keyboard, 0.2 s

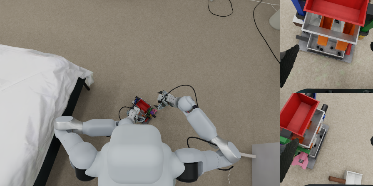R 120 1226 395, -58 74 34, 34 -16 93, 100. L -11 1282 299, 26 83 49, 91 -4 -42, 101. Camera 1495, 0 94 34, 100 0 0

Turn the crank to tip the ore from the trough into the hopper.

R> a2 f1 w3 k7 e2 j1
